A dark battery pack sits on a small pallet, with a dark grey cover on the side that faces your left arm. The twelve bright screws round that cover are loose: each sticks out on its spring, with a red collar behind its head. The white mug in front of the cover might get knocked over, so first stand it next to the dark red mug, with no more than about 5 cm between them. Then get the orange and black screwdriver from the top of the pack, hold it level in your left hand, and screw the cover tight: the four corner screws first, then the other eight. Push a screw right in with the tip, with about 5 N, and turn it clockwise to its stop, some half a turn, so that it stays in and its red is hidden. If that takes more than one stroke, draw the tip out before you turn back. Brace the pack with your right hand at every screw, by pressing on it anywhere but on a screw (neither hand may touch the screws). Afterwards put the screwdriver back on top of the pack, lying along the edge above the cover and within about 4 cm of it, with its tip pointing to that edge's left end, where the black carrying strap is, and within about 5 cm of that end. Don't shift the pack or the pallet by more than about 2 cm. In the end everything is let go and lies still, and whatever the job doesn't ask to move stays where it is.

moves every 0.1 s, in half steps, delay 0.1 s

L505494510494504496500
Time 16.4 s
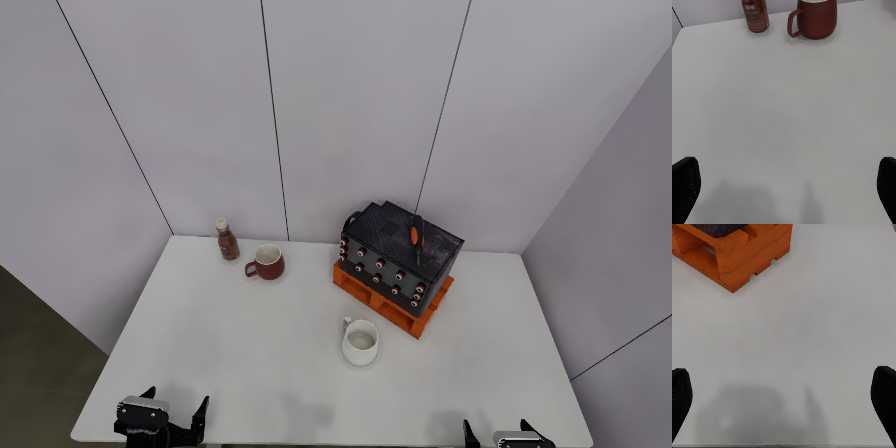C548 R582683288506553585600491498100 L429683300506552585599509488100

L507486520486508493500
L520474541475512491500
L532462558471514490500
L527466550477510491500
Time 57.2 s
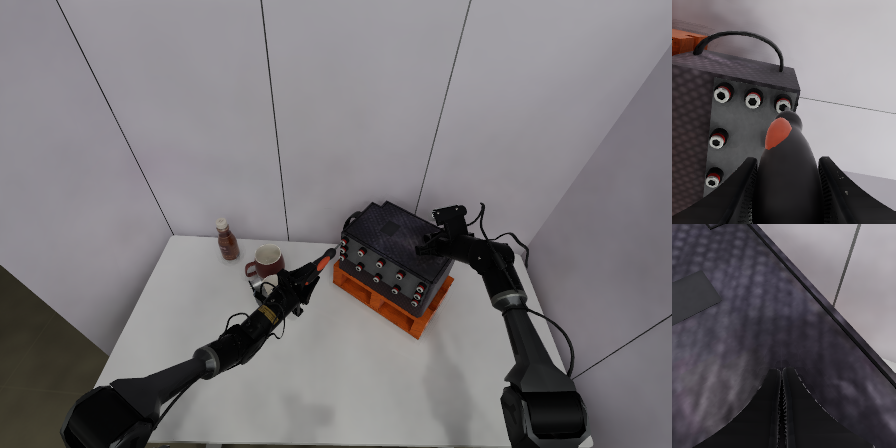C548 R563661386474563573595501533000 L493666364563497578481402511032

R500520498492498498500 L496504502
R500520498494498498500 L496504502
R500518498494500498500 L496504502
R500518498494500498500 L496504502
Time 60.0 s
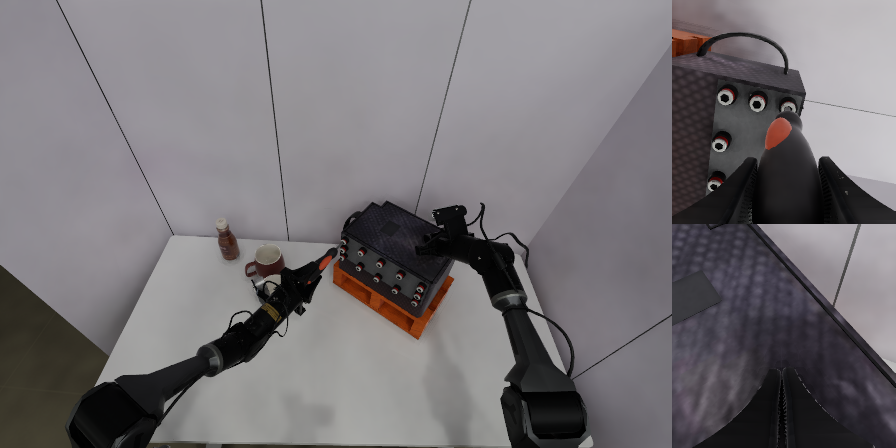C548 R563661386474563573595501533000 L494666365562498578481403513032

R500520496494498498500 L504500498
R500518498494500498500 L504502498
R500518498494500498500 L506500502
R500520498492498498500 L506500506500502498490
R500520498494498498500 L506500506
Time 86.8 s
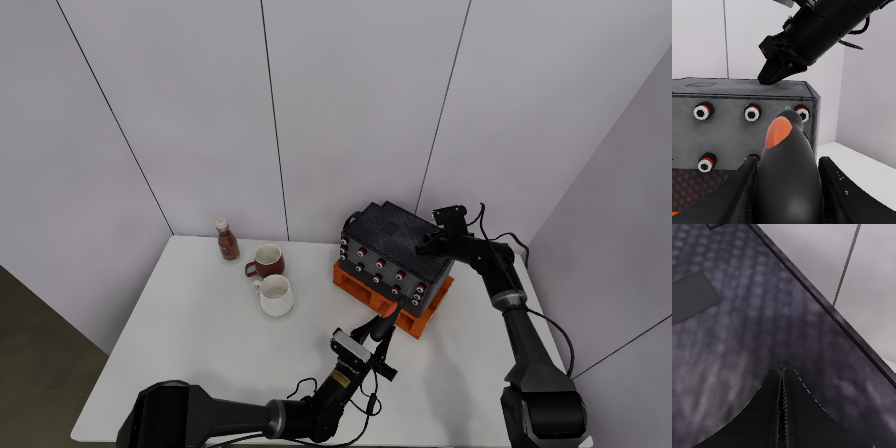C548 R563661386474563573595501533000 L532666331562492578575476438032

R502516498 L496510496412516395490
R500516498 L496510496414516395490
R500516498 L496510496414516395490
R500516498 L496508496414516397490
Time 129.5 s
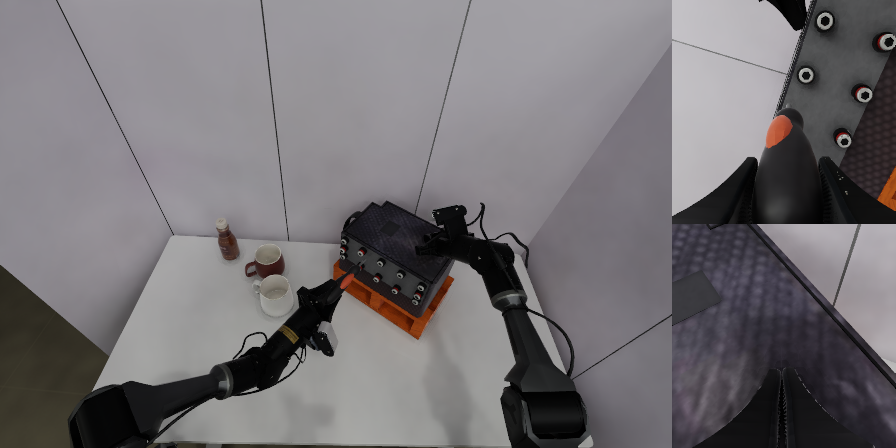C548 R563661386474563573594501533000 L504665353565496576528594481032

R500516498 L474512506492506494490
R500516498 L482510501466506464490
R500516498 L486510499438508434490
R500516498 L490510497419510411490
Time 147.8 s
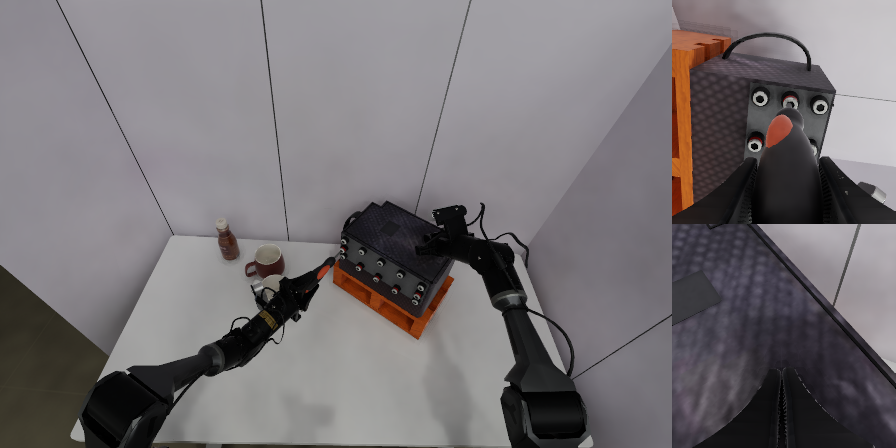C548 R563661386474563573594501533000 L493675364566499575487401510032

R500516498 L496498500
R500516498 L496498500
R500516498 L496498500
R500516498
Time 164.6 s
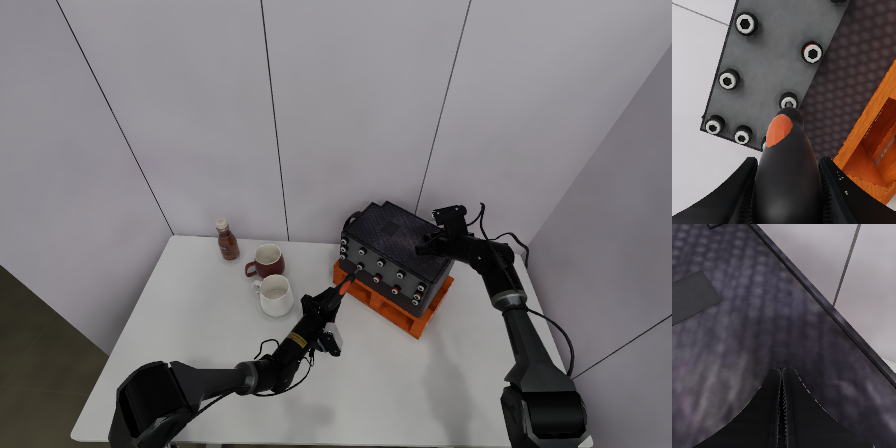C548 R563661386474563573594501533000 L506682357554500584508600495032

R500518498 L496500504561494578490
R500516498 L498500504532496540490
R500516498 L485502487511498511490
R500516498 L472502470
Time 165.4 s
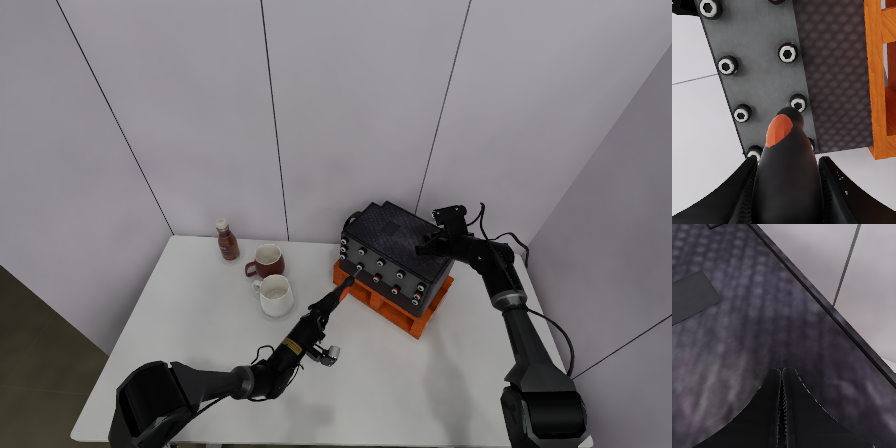C548 R563661386474564573594501533000 L506681353561494579493599513032

R500516498 L530516458485516485490
R500516498 L528518460485512489490
R500516498 L522522467488510493490
R500516498 L516522471488508495490
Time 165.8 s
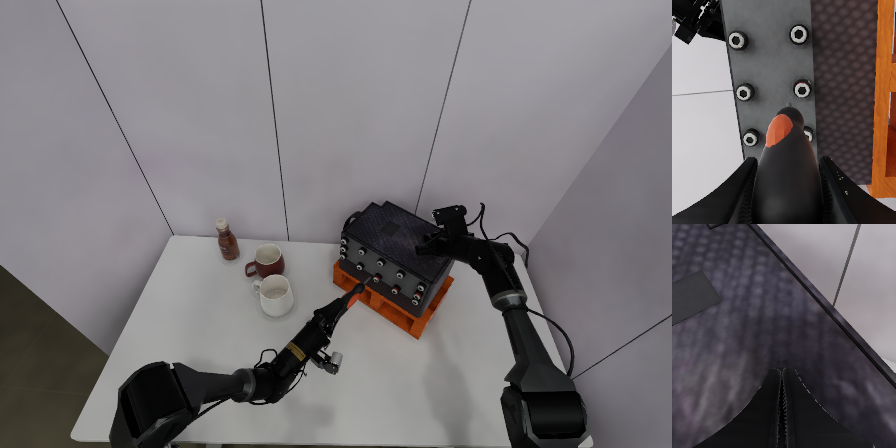C548 R563661386474564573594501533000 L510680348566493575500600509032

R500516498 L509522479490504497490
R500516498 L501520486462506466490
R500516498 L496518492434508434490
R500516498 L492518494410510409490
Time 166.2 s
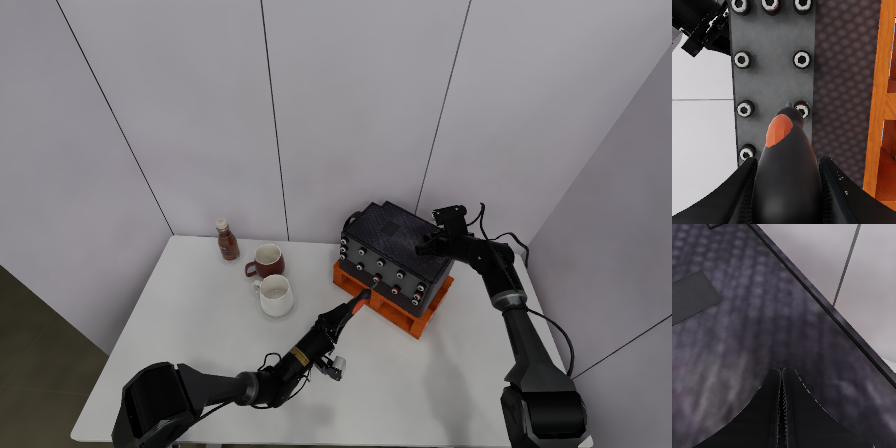C548 R563661386474564573594501533000 L512681346568493573516599495032

R500518498 L492518494404512402490
R500516498 L494520494402512400490
R500516498 L494520496400512400490
R500516498 L494520494400512400490
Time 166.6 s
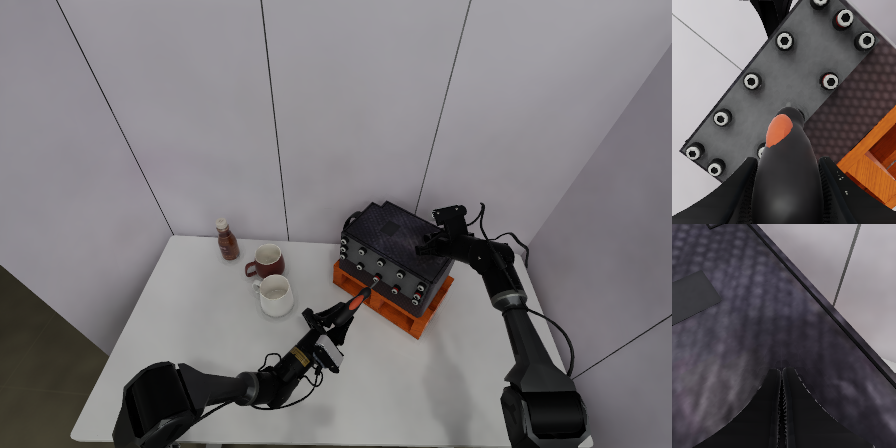C548 R563661386474564573594501533000 L512680346568492573561561450032

R500516498 L492520496400512400490
R500516498 L492520496400512400490
R500516498 L492520496400512400490
R500516498 L492520496400512402490
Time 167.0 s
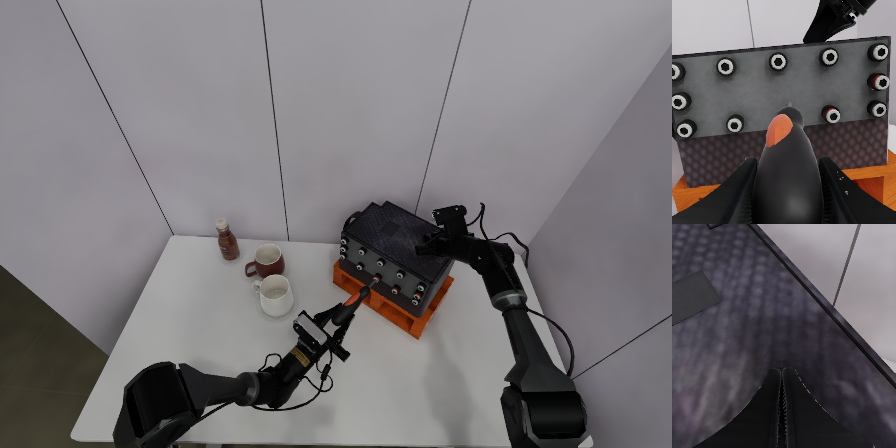C548 R563661386474564573594501533000 L512680346568492573572488432032

R500516498 L492520496402512402490
R500516498 L494520494402512402490
R500516498 L494520494400512402490
R500516498 L494520494400512400490
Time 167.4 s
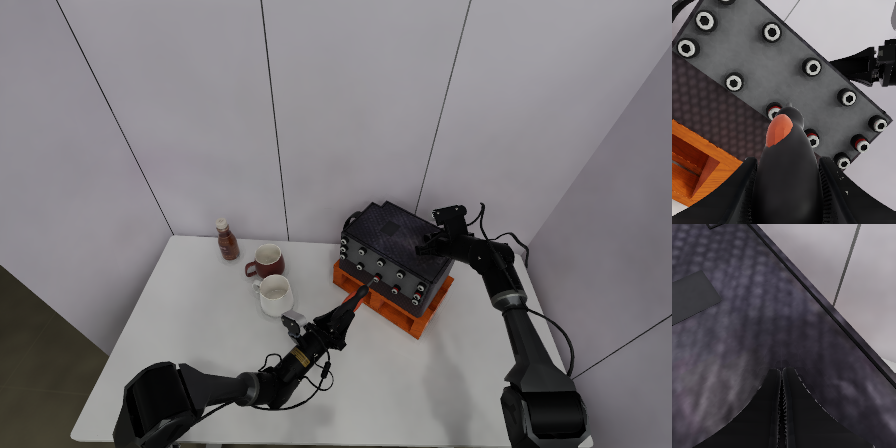C548 R563661386474564573594501533000 L512680346568492573542422453032

R500516498 L492520496400512400490
R500518498 L492518496402512402490
R500516498 L494518496402512402490
R500516498 L498518500425508426490
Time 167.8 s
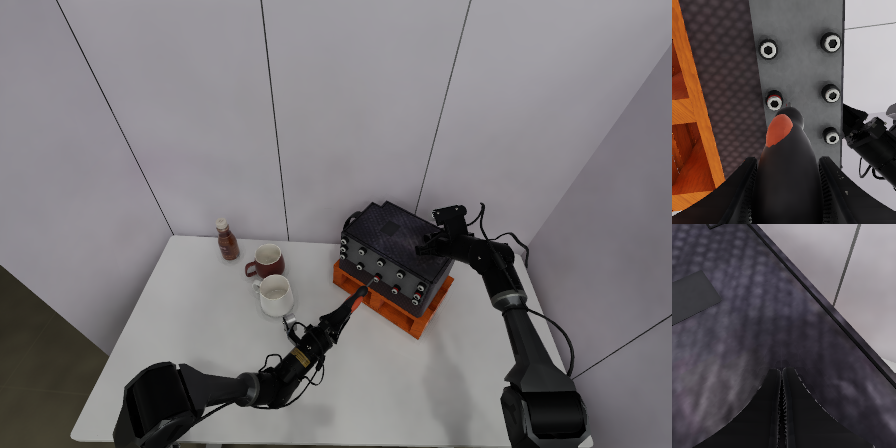C548 R563661386474564573594501533000 L512681346568492573481402507032

R500516498 L502516502447504451490
R500516498 L506514506464500472490
R500518498 L508514506475498481490
R500516498 L508518506477498487490
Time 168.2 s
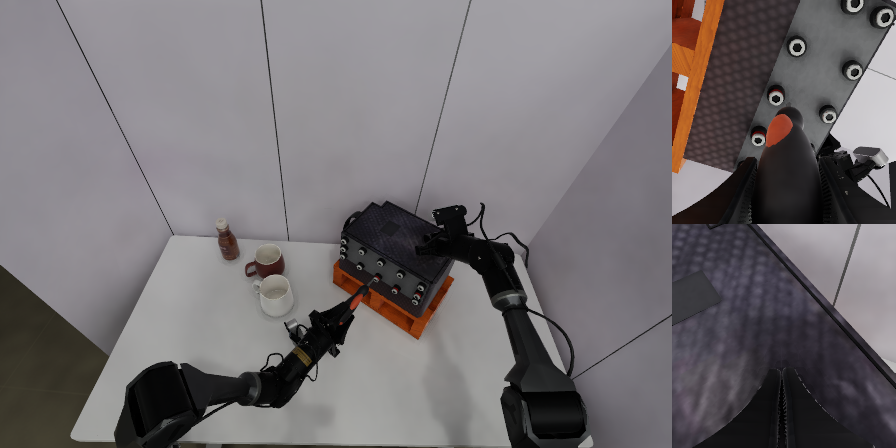C548 R563661386474564573594501533000 L514680347567492574462411524032

R500516498 L504522504484500495490
R500518498 L502522500488500499490
R500516498 L498522498492500502490
R500516498 L498520498492498504490
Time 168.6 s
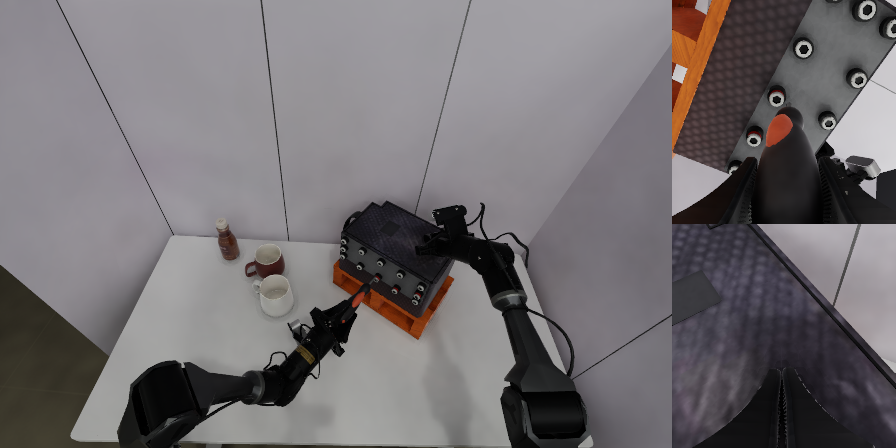C548 R563661386474564573594501533000 L514680348566492575459413527032

R500518498 L498518498494498504490
R500516498 L498518498494500504490
R500516498 L498516498
R500516498 L498514498
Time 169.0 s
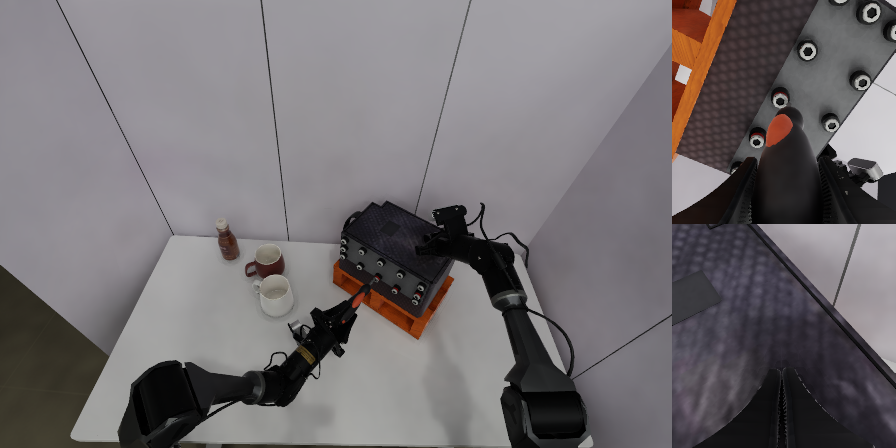C548 R563661386474564573594501533000 L515681348566494575460413528032

R500516498 L496510498
R500516498 L496508498
R500516498 L498506498
R500518498
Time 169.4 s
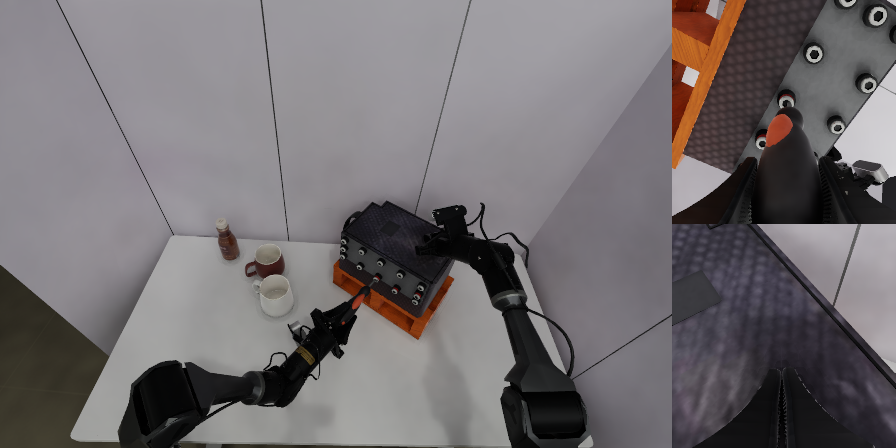C548 R563661386474564573594501533000 L514682347566495575461413529032

R500516498
R500516498
R500516498 L502500502
R500516498 L504498502
R500516498 L506498504
R500516498 L508496506
R500516498 L508496506
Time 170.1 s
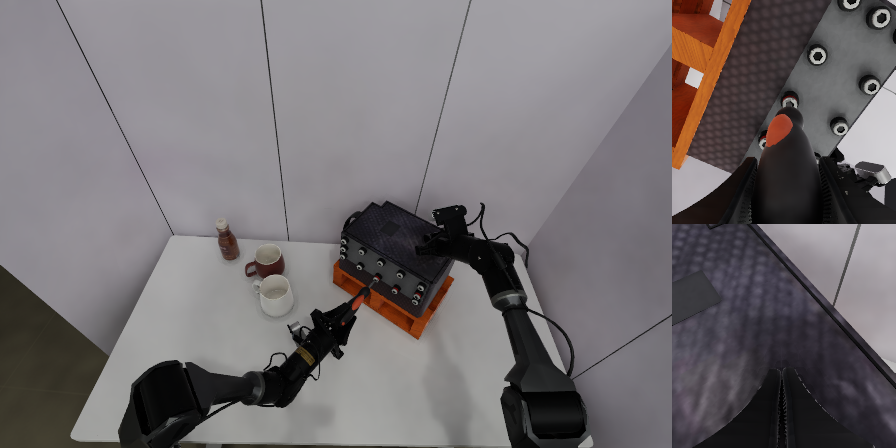C548 R563661386474564573594501533000 L515683347567496575462413530032

R500516498 L506492506
R500518498 L504490504
R500516498 L504490504
R500516498 L504490504
R500516498 L504490504
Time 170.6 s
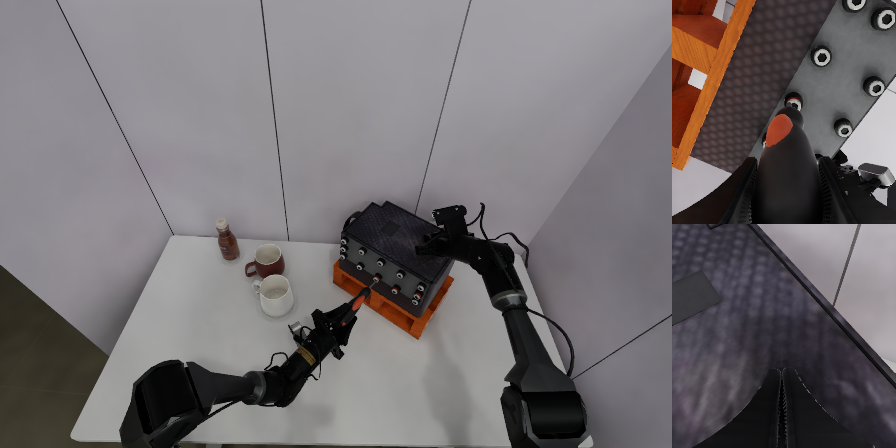C548 R563661386474564573594501533000 L515683348567496575462413530032

R500516498 L504492504
R500516498 L502494502
R500516498 L502494502
R500516498 L500496502
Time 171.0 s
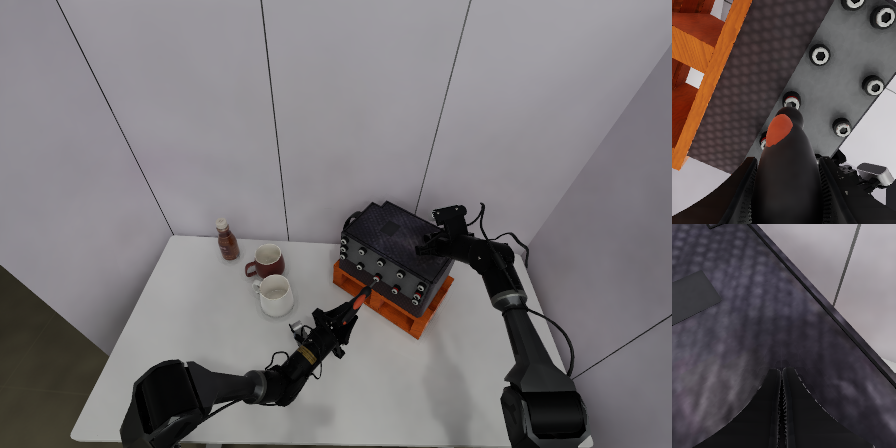C548 R563661386474564573594501533000 L515683348567496575461413530032

R500516498 L500496502
R500516498
R500516498
R500516498
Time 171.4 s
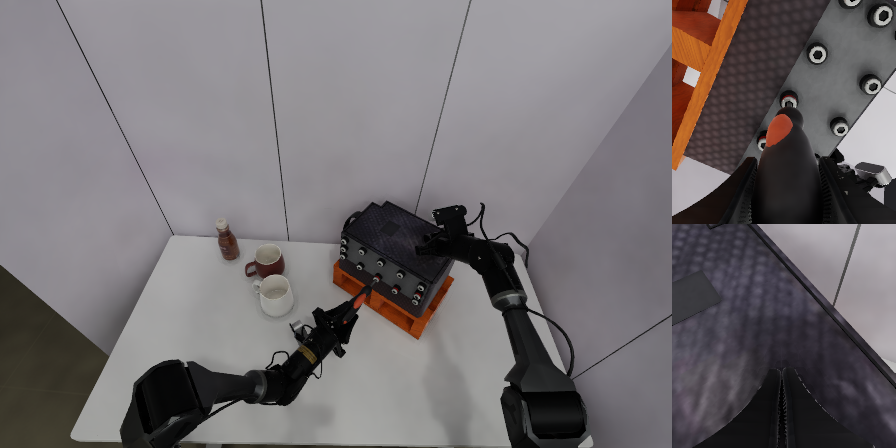C548 R563661386474564573594501533000 L515682348566496575461413530032

R500516498
R500516498 L500500498
R500516498 L502500498
R500516498 L502500500500498498490
R500516498 L500500500
R500516498
R500516498 L498500502498498498490
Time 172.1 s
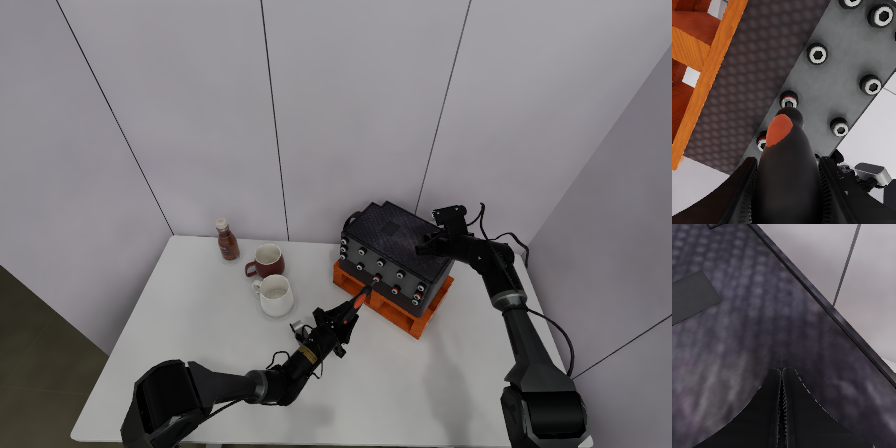C548 R563661386474564573594501533000 L516682348566495575460413530032

R500516498 L500498504
R500516498 L504498506
R500518498 L506500506
R500516498 L508498506
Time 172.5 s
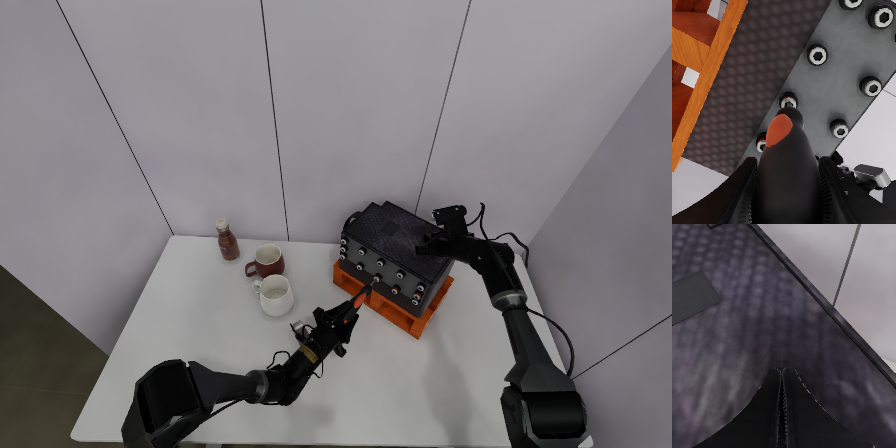C548 R563661386474564573594501533000 L516683349566495575460413530032

R500516498 L504498504
R500516498
R500516498
R500516498
R500516498
R500516498
R500516498
R500516498
R500516498 L502500502528498538490
R500516498 L502500502557496577490
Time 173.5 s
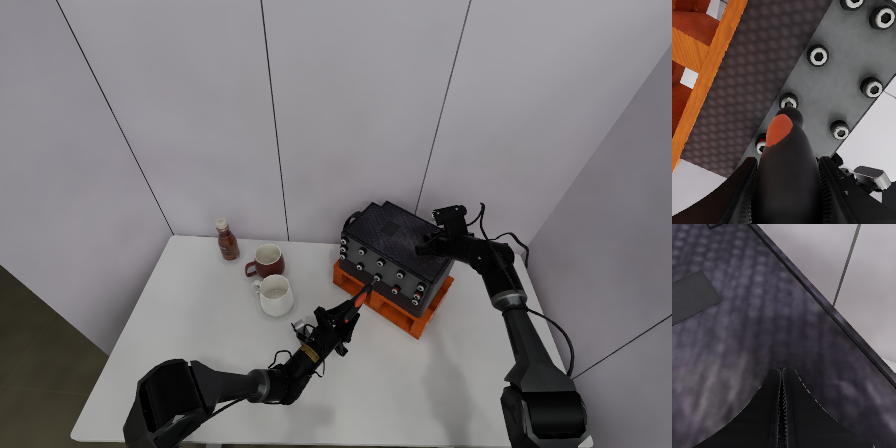C548 R563661386474564573594501533000 L516683349565496575463411527032

R500516498 L504500502578494605490
R500516498 L504500500585494617490
R500516498 L504500500585496619490
R500516498 L502502502585494621490
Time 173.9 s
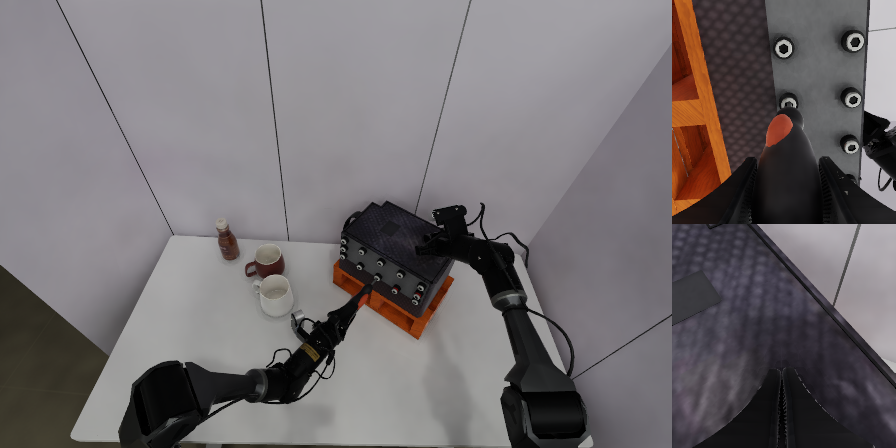C548 R563661386474564573594501533000 L516682349565501576522404482032

R500516498 L502502502585494621490
R500516498 L502502502587494621490
R500516498 L500502502585494621490
R500516498 L500504502585494621490
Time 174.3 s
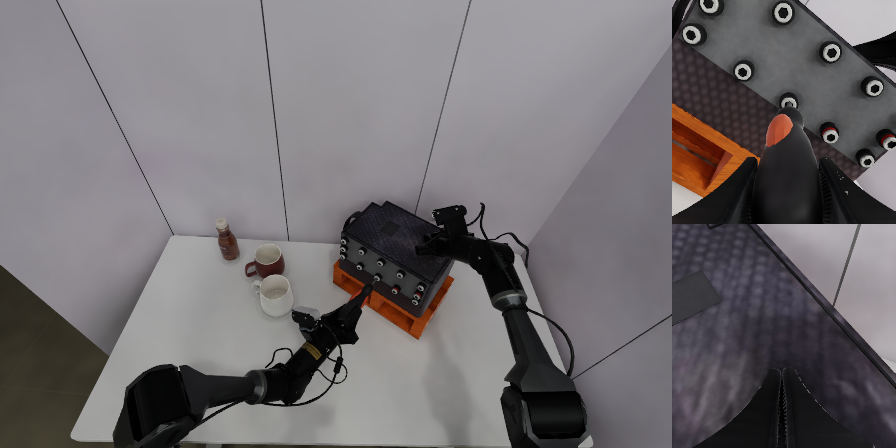C548 R563661386474564573594501533000 L516682349562505578572456446032

R500516498 L500504502585494621490
R500516498 L500504504585494621490
R500516498 L500504504585494619490
R500516498 L498504504587494619490
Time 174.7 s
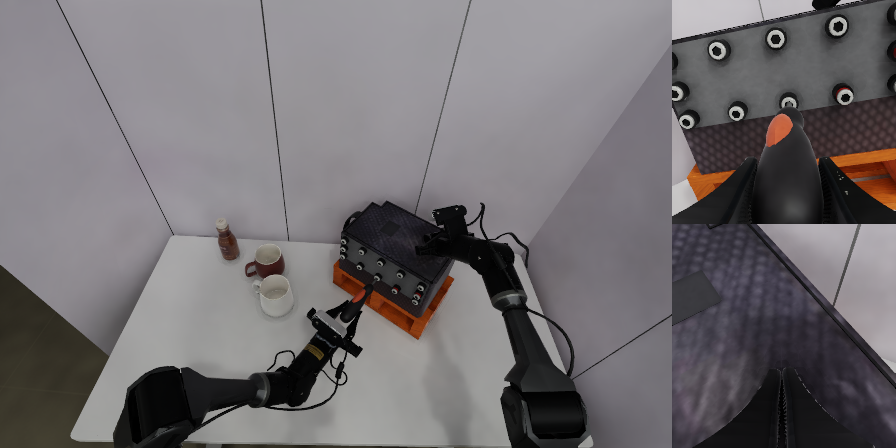C548 R563661386474564573594501533000 L517682349557506582575537445032

R500516498 L498504504587492619490
R500516498 L500504504587492619490
R500516498 L500502504587492619490
R500516498 L500502504587494619490
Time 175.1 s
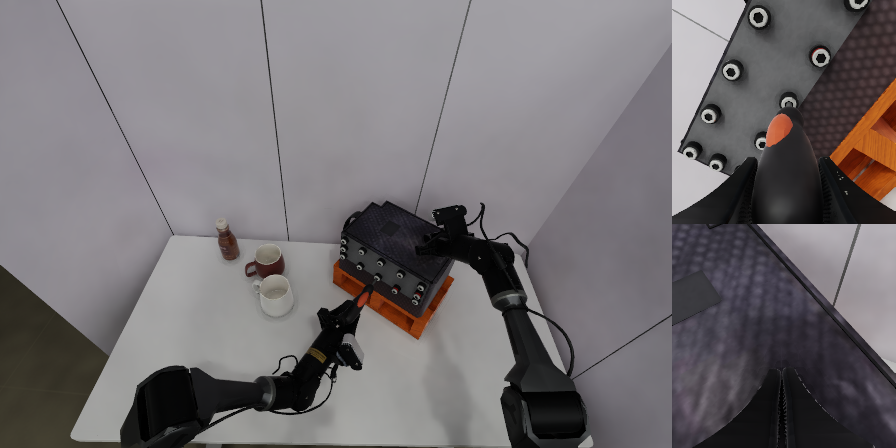C548 R563661386474564573594501533000 L517682349554502584528594480032

R500516498 L500502502559496581490
R500516498 L498504504533498542490
R500516498 L487504487511500513490
R500518498 L474506469
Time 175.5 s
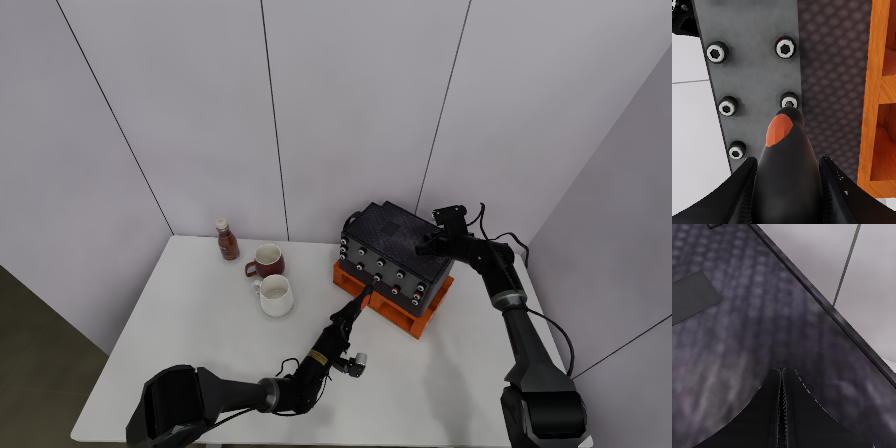C548 R563661386474564573594501533000 L516682348553499585494600505032

R500516498 L480506469497512490490
R500516498 L490502473493524478490
R500516498 L514498467490526473490
R500518498 L528496460491524477490
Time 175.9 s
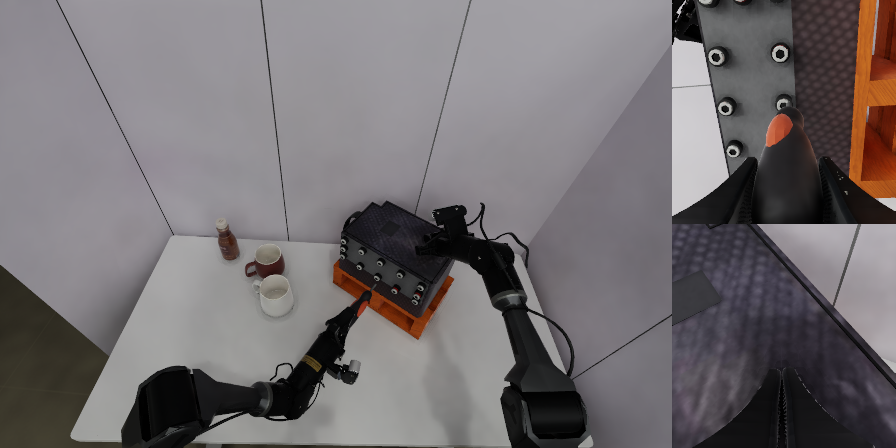C548 R563661386474564573594501533000 L515683345559498580501600502032

R500516498 L532496458493520480490
R500516498 L530502460495516486490
R500516498 L526506464495514488490
R500516498 L522504471495512490490
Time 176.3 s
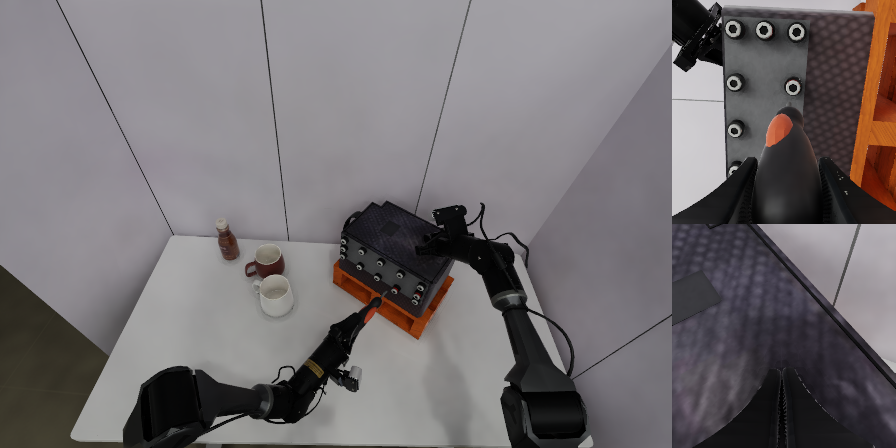C548 R563661386474564573594501533000 L520683340565495576509600499032

R500518498 L515502479498508492490
R500516498 L509500485470510462490
R500516498 L505498490440512429490
R500516498 L504498492418514407490
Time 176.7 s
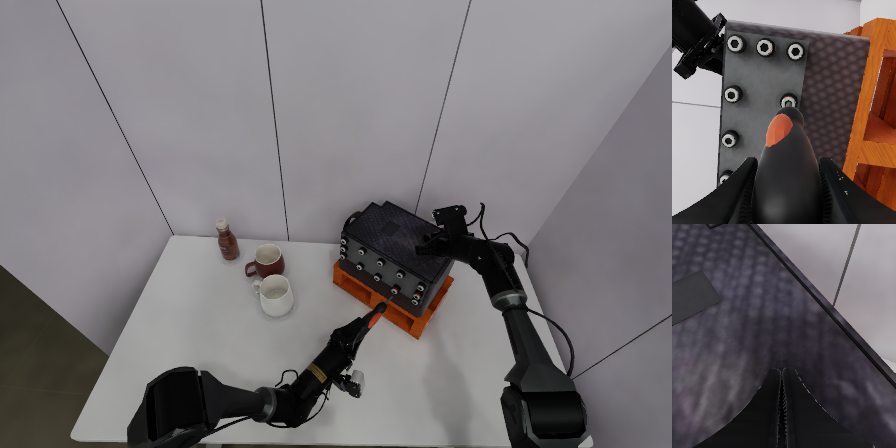C548 R563661386474564573594501533000 L522683338567495574530593479032

R500516498 L502496492410516397490
R500516498 L502496492408516395490
R500516498 L502498492408516395490
R500516498 L502498492408516395490
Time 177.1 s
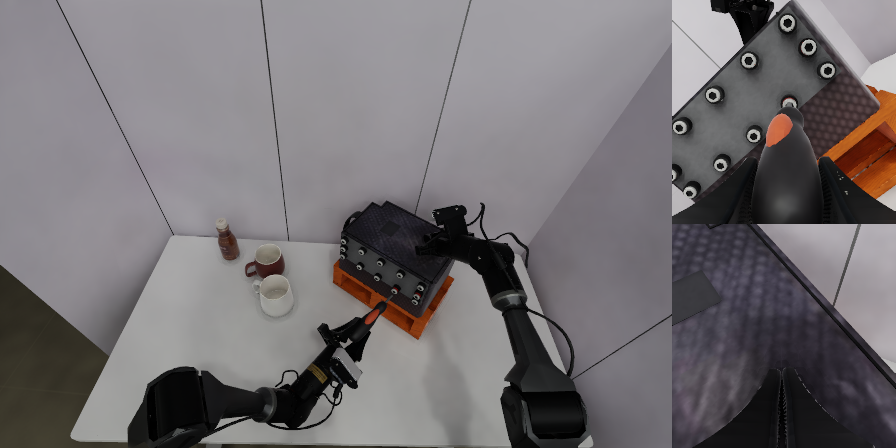C548 R563661386474564573594501533000 L522683338567495574566551444032

R500516498 L502498492408516395490
R500516498 L504498492408516395490
R500516498 L504500492408516397490
R500516498 L504498492408516397490
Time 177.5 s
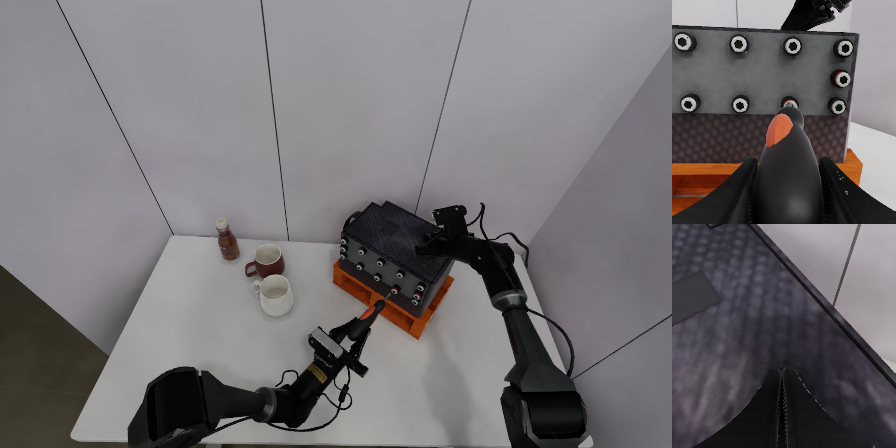C548 R563661386474564573594501533000 L522683338567495574569467436032

R500516498 L504498492408516397490
R500516498 L504498492408516397490
R500516498 L504500492408516397490
R500516498 L503498490408516397490
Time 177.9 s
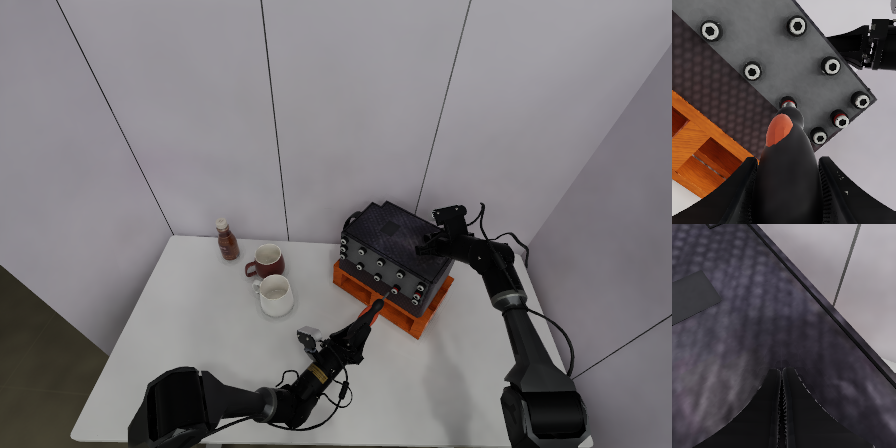C548 R563661386474564573594501533000 L522683339567495574530410467032

R500516498 L503498490408516397490
R500516498 L504498492410516397490
R500518498 L502498492408514397490
R500516498 L506496496431510422490
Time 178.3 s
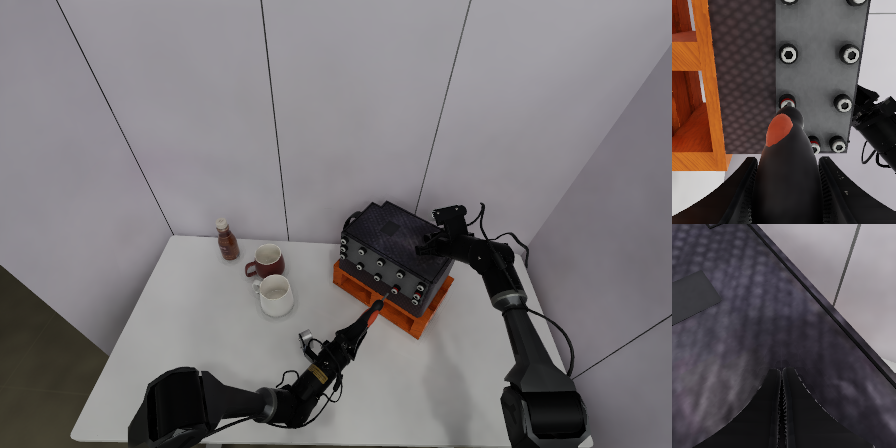C548 R563661386474564573594501533000 L522683338567495574481402511032

R500516498 L512496499453506445490
R500516498 L514496501470502464490
R500516498 L514500503476502475490
R500516498 L514502503481500481490
